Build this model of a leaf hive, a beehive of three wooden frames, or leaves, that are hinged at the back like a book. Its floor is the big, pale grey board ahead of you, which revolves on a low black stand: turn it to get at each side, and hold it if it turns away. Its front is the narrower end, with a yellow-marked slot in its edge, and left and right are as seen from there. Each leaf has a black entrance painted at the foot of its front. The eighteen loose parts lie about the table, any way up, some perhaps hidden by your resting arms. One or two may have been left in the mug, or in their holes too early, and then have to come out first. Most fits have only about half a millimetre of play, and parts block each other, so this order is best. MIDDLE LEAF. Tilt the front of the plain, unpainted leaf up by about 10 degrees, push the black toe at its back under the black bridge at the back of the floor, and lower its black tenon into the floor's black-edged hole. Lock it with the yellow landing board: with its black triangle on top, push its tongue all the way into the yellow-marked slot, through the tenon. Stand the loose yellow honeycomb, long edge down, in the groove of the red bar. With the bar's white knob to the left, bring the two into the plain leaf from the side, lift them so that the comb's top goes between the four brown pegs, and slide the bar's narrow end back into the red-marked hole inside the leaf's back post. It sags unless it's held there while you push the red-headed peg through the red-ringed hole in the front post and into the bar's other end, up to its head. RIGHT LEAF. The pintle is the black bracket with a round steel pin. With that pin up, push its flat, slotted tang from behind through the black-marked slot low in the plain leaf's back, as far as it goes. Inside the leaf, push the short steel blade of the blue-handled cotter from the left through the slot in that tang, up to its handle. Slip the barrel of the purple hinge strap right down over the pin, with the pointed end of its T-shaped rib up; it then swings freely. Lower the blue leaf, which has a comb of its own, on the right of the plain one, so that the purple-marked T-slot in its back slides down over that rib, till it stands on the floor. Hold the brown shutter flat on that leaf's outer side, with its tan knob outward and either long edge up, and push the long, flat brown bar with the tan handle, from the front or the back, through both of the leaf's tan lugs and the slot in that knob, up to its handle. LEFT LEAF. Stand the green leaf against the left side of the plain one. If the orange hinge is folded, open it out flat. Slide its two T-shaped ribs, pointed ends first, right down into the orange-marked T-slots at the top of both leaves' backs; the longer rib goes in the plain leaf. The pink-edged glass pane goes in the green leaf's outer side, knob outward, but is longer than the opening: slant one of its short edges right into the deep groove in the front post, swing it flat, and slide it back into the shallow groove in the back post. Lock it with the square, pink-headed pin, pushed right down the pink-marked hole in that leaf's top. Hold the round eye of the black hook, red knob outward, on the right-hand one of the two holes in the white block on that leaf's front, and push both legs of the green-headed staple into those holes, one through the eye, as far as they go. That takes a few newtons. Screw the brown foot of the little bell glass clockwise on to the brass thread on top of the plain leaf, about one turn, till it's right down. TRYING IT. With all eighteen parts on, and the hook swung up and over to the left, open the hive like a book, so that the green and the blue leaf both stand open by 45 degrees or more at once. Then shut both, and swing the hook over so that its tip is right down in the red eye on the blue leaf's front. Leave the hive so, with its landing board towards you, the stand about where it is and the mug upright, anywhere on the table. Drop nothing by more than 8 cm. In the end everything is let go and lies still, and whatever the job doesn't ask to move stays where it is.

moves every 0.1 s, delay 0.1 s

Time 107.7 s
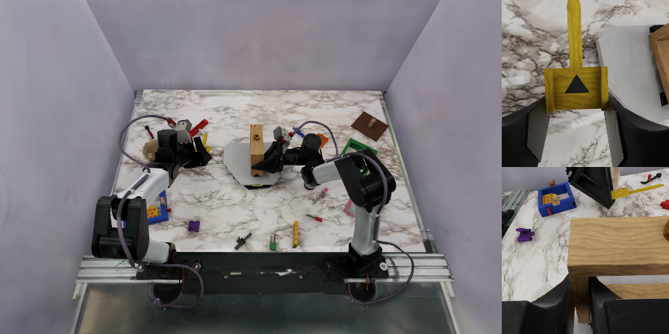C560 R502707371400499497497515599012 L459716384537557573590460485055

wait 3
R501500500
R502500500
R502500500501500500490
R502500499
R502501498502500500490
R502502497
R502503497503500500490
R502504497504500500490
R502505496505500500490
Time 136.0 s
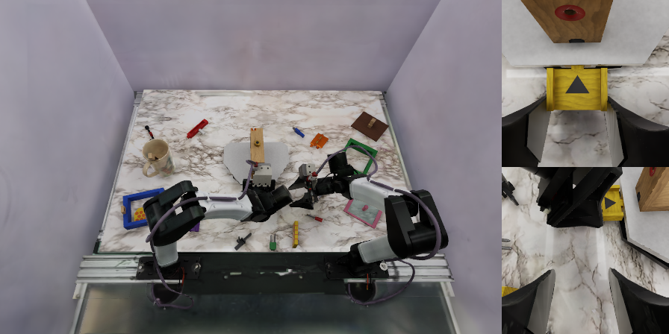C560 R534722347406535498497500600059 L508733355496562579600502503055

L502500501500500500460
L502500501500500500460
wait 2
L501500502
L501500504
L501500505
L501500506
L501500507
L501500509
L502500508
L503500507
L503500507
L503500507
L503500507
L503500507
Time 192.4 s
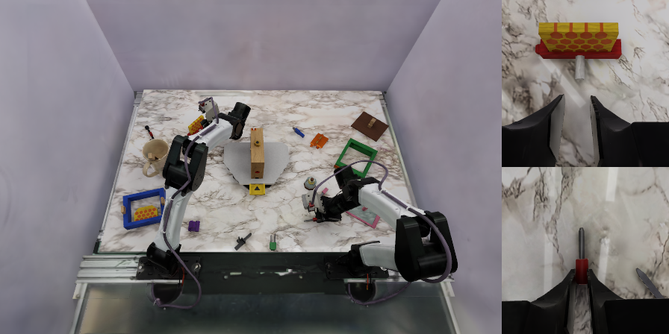C560 R559736331440579491486501599012 L458728420431550553561499579027

L495508505
L493510505
L491513504
L491515504
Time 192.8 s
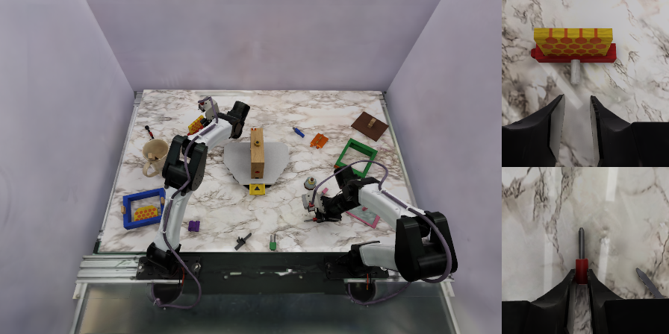C560 R559736331440579491486500599012 L457727422432549554561498579027

L492517503
L492519502497500501500
L492521502496500501500
L491523502496500501500
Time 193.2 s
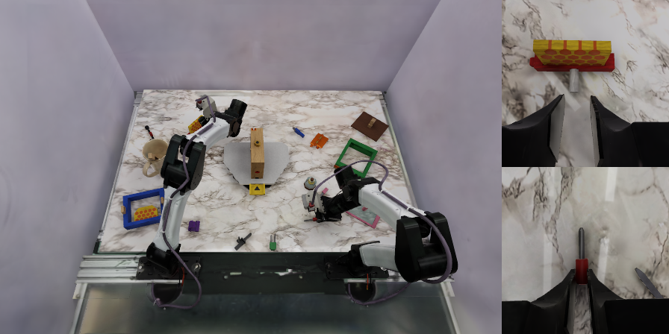C560 R559736331440579491486500599012 L455727424432548555561496579027

L492524501495500501500
L492526501495500501500
L492528501495501501500
L492530502495501501500
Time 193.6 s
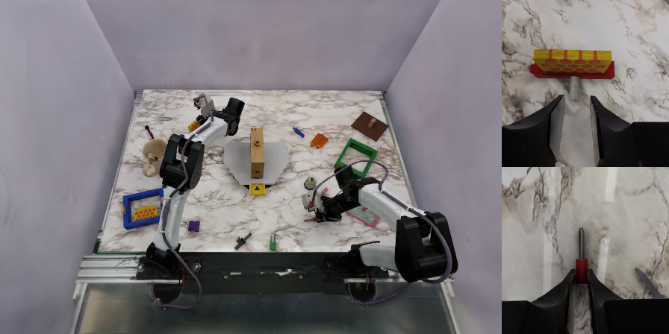C560 R559736331440579491486500599012 L453726426431547555561495579027

L493530500494501501500
L492533498493501502500
L492535498493501502500
L492536498493501502500
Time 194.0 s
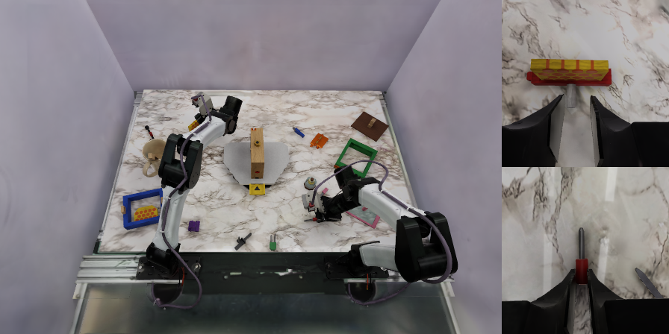C560 R559736331440579491486500599012 L452725428432547556561494579027

L493537497492500502500
L494538494492500502500
L495538493491500502500
L497535493492501502500
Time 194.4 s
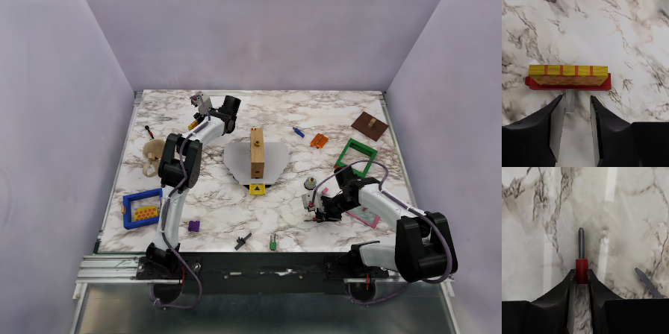C560 R559736331440579491486500599012 L451726428432546556561494579027

L497534493492501502500
L497534493492500501500
L497532493493500501500
L497524494494500501500
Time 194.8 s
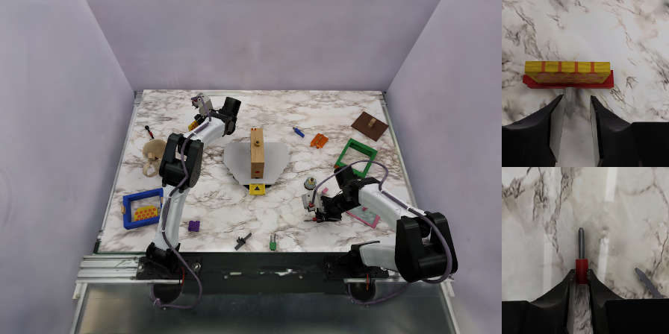C560 R559736331440579491486500599012 L451732428431548555561497579027

L497511495497500500500
L499500498
L499497499
L500496500
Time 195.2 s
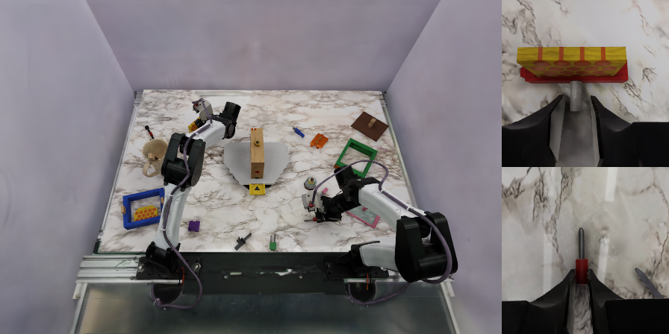C560 R559736331440579491486500599012 L450736427431550553561500579027

L500496500
L500496500
L500496500
L500496500
L500497500
L500497500
L500496500
L500497500
L500497500
L500497500
L500497500
L500497500
L500497500
L500497500500500500473
L500497500500500500473
L500497500500500500483
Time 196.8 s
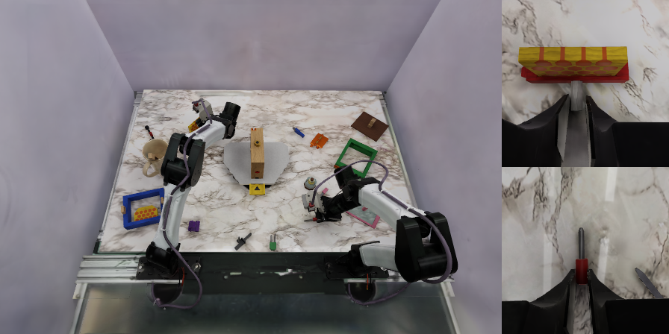C560 R559736331440579491486500599012 L450736426431550553561500579011

L500497501501500500489
L500497501501500500490
L500497501501500500489
L500497501
L500498501
L500498501
L500498502
L500498502
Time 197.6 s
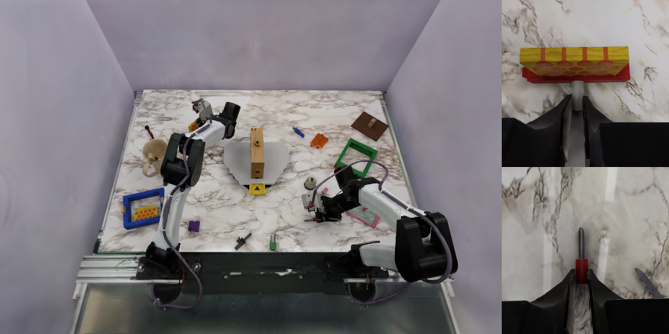C560 R559736331440579491486500599012 L450735426432550553561500579011

L500498502
L500498502
L500498502
L500498502
L500498502
L500498501
L500499501
L500499501
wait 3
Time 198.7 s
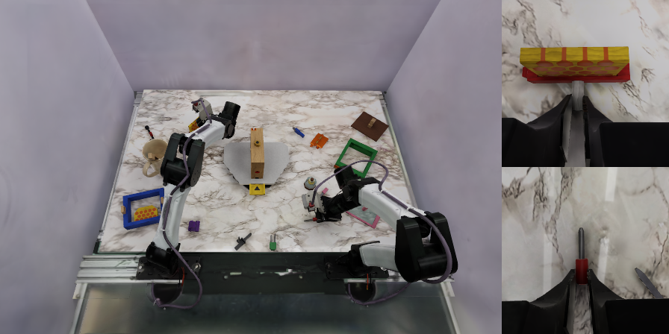C560 R559736331440579491486500599012 L450735427432550554561499579011

R500492500 L500492499
R500484500 L500484499
R500477502500502498490 L501477498499503500490
R500474502499504497490 L503471498498507499490
R500481503495509491490 L506474497498514499490
R499489504492514486490 L509484494497521500490
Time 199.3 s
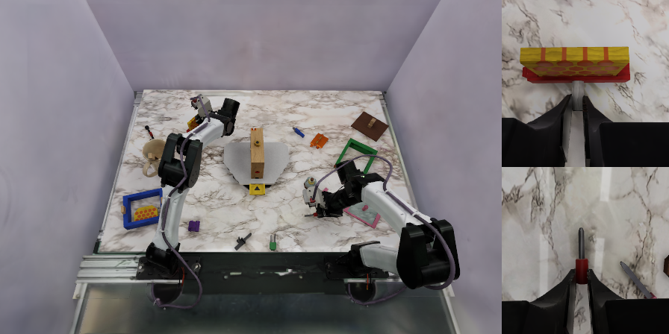C560 R558728334440580495488498599012 L450727426434549557564498577011

R498494508491518483490 L512494494497526501490
R498496512492523482490 L516498499498529500490
R496496516495527483490 L519495504499531500490
R494494518498529484490 L521490507501532499490
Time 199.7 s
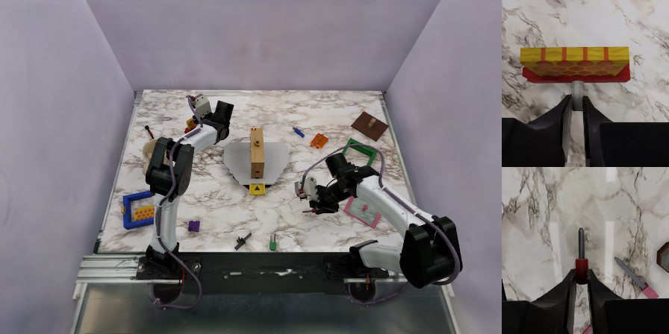C560 R556725336453588496502505600012 L451725421447552567580502560011

R490492521501530486490 L522486507502533499490
R487490524503531488490 L522484506503533499490
R484490524505532490490 L523486505502533499490
R482490523506532491490 L524488503502534499490
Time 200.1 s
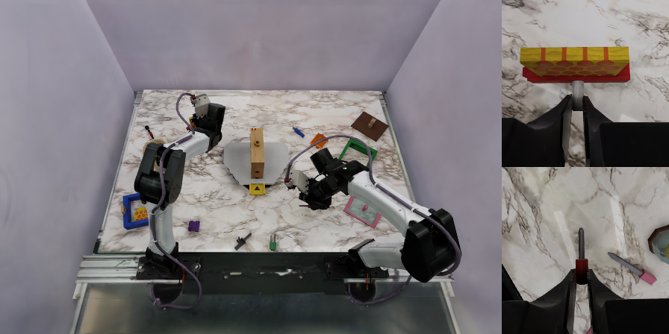C560 R551722340465593506525503597012 L454721420467552579593502537011

R480489522508533494490 L525491502502534499490
R477489523509533496490 L525493499502534499490
R475488522510533498490 L526493498502535499490
R473488522511533500490 L527491498502535499490
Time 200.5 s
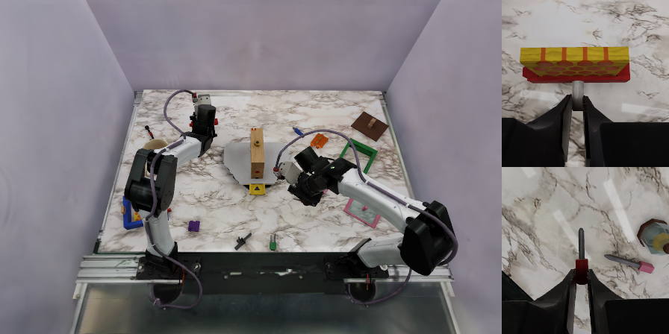C560 R545719343474595518549497587012 L457719418489553584599503511011

R471489520512533501490 L528489497503535498490
R470490519513533503490 L528488497503535498490
R469491518514533504490 L528490494503536498490
R469492517515533505490 L529492493502536498490
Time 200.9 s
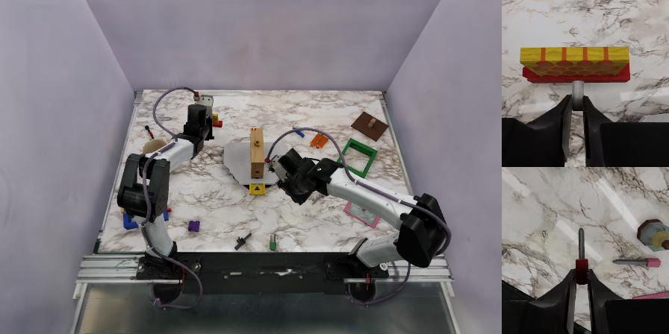C560 R536716344480593531569491572012 L460715416511552584599502485011

R468493516516533506490 L529495489502536499490
R468494515517533507490 L530498486501537499490
R467494515518532509490 L530500483500537499490
R467493514518531510490 L529501481499537499490
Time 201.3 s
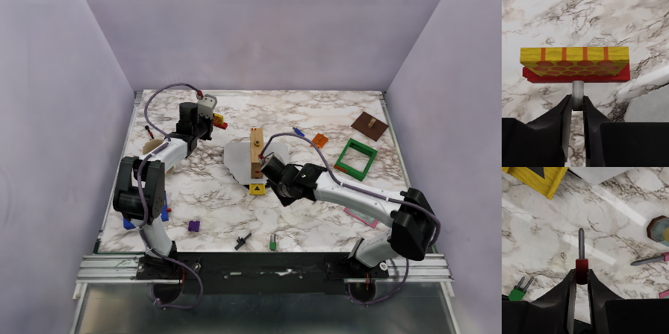C560 R527716344487589543584487552012 L464713414534551579591503459011

R467494513520531511490 L529503479499537498490
R467495512521530511490 L530502478500537498490
R467497509522529512490 L531500478501537497490
R468496508523528514490 L532499478502537497490
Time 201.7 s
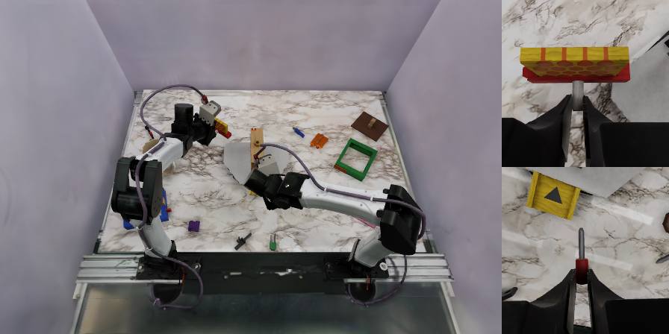C560 R518717343493582556594487531012 L468716407553554565576503436011

R468494507524527516490 L532498478501537496490
R468492507525525517490 L532497478501537496490
R476491510521520514490 L531501475500537495490
R486491513516515510490 L531509471498537496490
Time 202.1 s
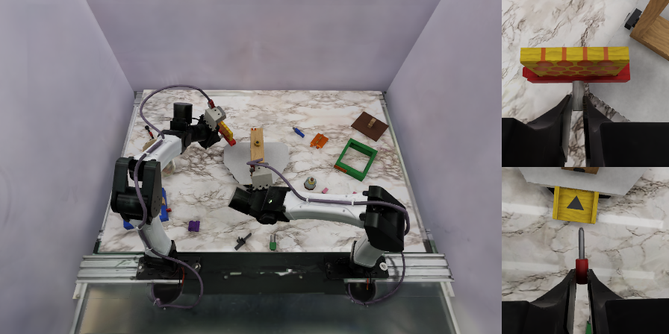C560 R509718340496572569599494512012 L474712402568553550555507417011

R494490516513511507490 L531517465496536496490
R497489515511507505490 L531521462494536496490
R498491514510505503490 L531517461494534495490
R498492512509504503490 L531512463494532494490
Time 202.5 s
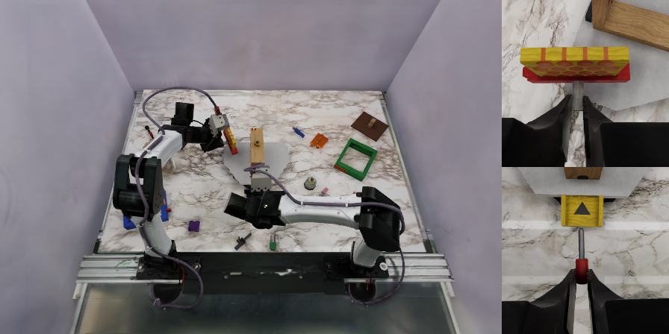C560 R508717341497569572600498506012 L477716395577556530532508405011

R499494510507504502490 L531509465494528493490
R500496508506503501490 L528507471494522492490
R501498505504502499490 L527506475493518492490
R501500503 L525505479493516492490
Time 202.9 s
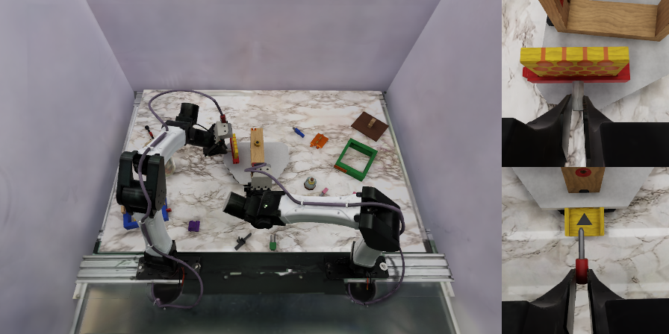C560 R507715344498564577600500503012 L480717389580558516514508401011

L526504481493514492490
L525504482493513491490
L525504484493511491490
L526504487493509491490
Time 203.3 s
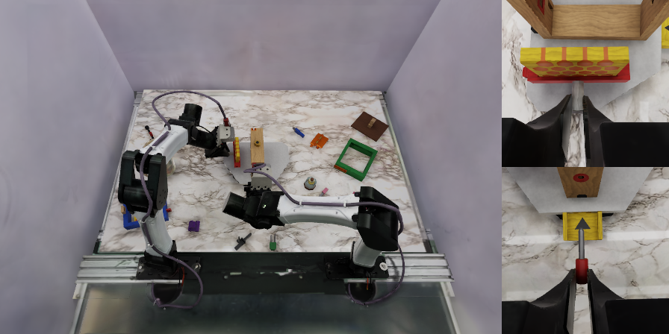C560 R508715344499563577600499502012 L483717387581558511507508401011

L527504490493507491490
L526504491492507491490
L523504492493506491490
L520504493492505492490
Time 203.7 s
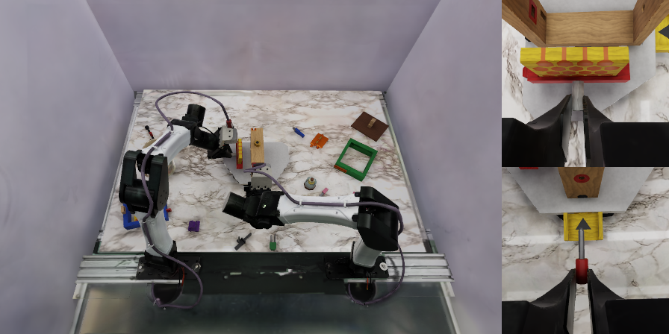C560 R507715344499563577600500502012 L485717386581558509505509400011

L518504494492505492490
R501501498 L518504493492505492490
L518504493492505492490
L517503492492504492490
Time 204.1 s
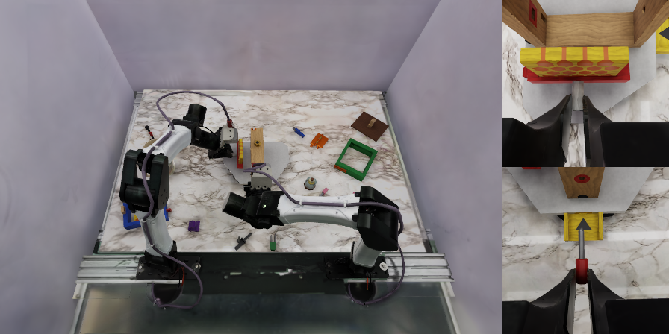C560 R508715344499563577600499502012 L486718386582557507504507400011

L513500492494503493490
L508496494496502494490
L504494497498502495490
L502496499499501497490
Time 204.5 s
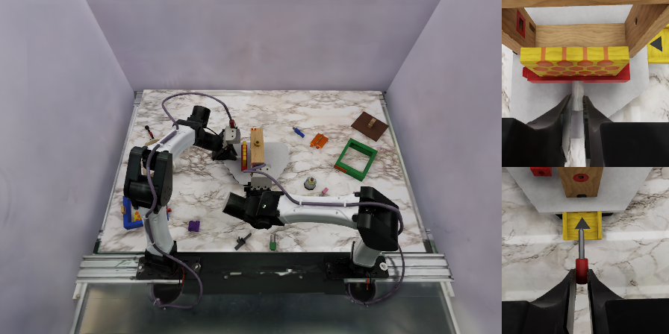C560 R508715344499563577600499502012 L490718384585553502501502400011

hold
L498501499
L498503500
L498503500
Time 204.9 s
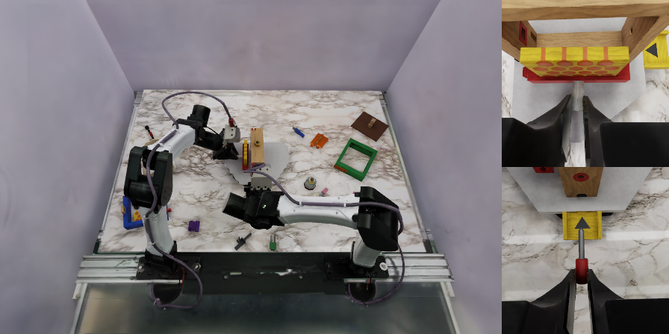C560 R508715344499564577600499503012 L490717384586551501501501400011

L498502500
L498503500
L498502500
L498502500
L498502500
L498502500
L498502500
L499502500
L499502500
L499502500
L499502500
L501503500
L502505500500498500490
L504505500
L505506500
L507503501
L509501502
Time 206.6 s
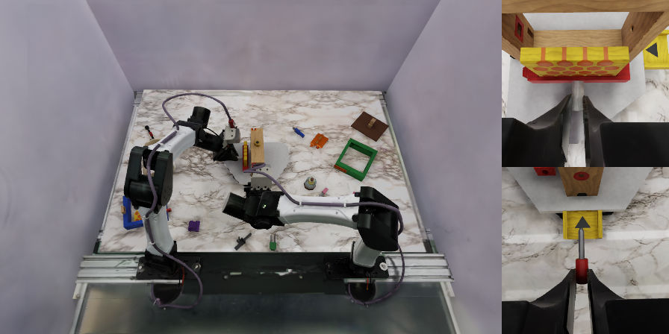C560 R508715344499564577600499503012 L491719384586551502502500400011

L508501501
L506502500
L504502500
L503502500
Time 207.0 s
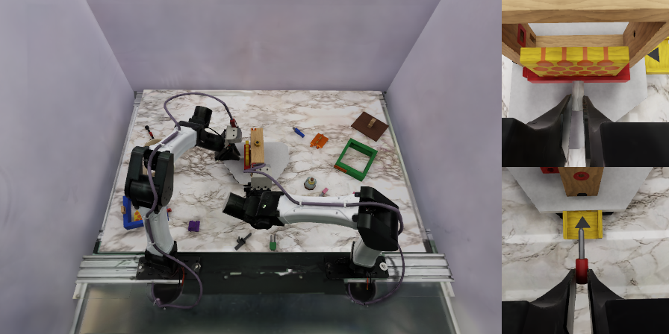C560 R508715344499564577600499503012 L492718384586550502502501400011

L502502499
L502503499
L502502499
hold
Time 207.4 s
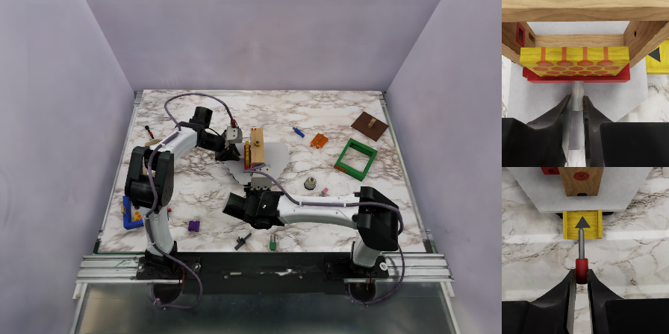C560 R508715344499564577600499503012 L492719384586551502503500400011

L501498501
L500497501
L500498500
L500497500
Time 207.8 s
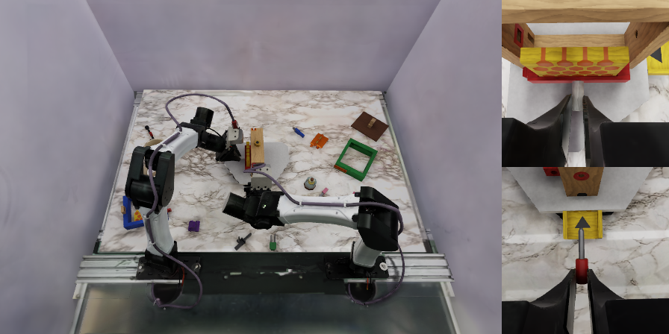C560 R508715344499564577600499503012 L493719384586551503503501400011

L500497500
L500497500
L500497500
L500497500
L500497500
L500497500
L500498500
L500498500
L500498500
L500498500
L500498500
L500498500
L500498500
L501497500
L502497499
L502497498
L502498497
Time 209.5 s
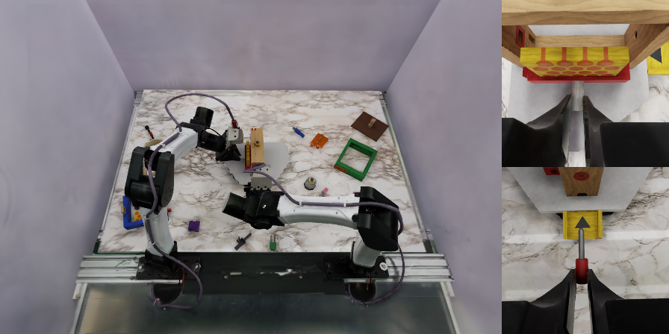C560 R508715344499564577600499503012 L493719384586551503503502400011

L503498496
L503500496
L504502496
L505503498
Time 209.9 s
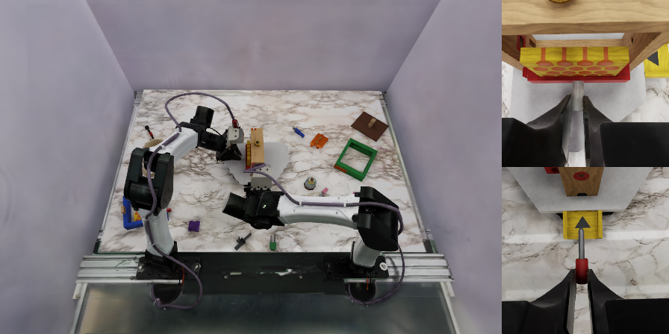C560 R508715344499564577600499503012 L493717383586551503502502400011

L507503499
L508502500
L509502501
L510502501
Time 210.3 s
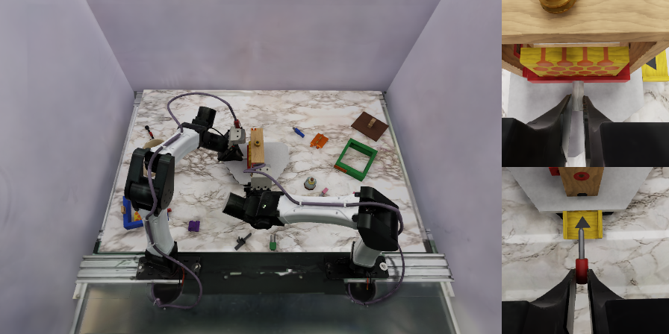C560 R508715344499564577600499503012 L495717383586551503502502400011

L509502501
L510503501
L510503501
L510503502
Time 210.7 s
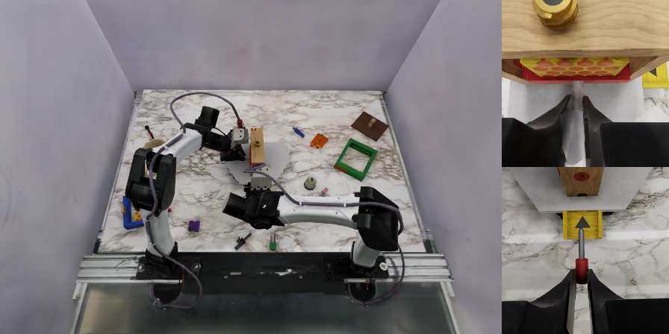C560 R508715344499564577600499503012 L498717383586551503502502400011

L510503502
L510502502
L508500502
L506499502
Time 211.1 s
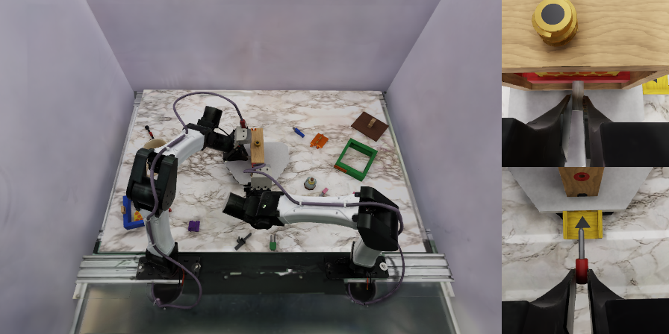C560 R508715344499564577600499503012 L500717383586551503503502400011

L504499502
L504499502
L504499502
L504499502
L504499502
L504499502
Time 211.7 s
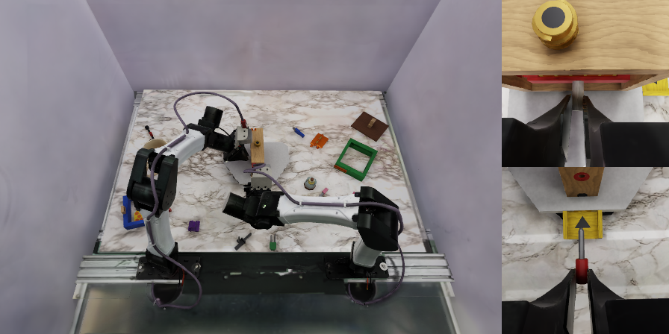C560 R508715344499564577600499503012 L500717383586552504503501400011

L504499502
L502500502
L500502502
L499503501
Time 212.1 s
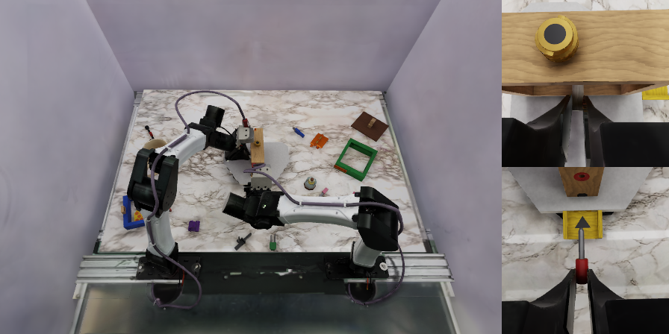C560 R508715344499564577600499503012 L501716383586551503503502400011

L498504501
L498504501
L499504501
L499503501
L499502501
L499501501
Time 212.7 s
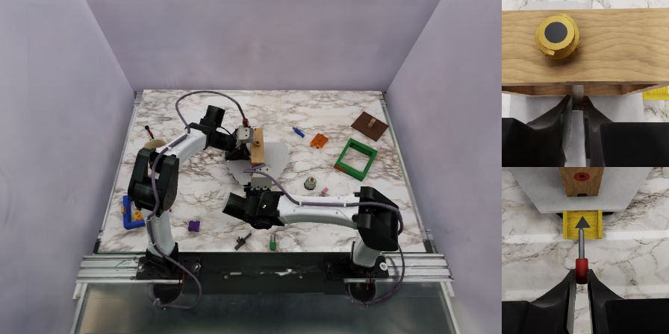C560 R508715344499564577600499503012 L501717383586551503503501400011

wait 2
L498500500
L497500500
L497498499
L498497499
L498495499
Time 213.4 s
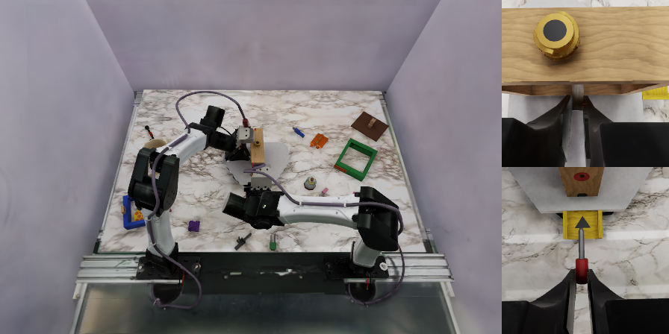C560 R508715344499564577600499503012 L501717383586552503503501400011

L498494499
L498493499
L498493499
L498493499
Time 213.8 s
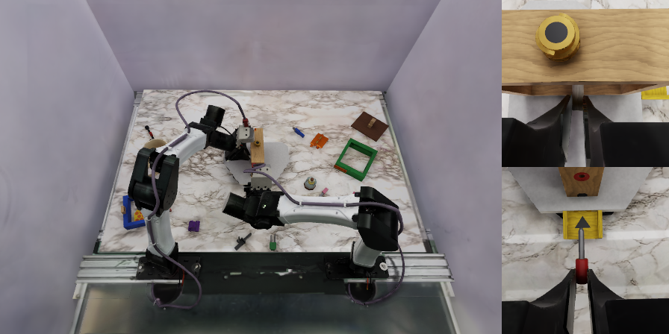C560 R508715344499564577600499503013 L501716383586552502503500400011

L498494499
L499495499
L499495499
L499495499
L499495499
L499495499
L499495499
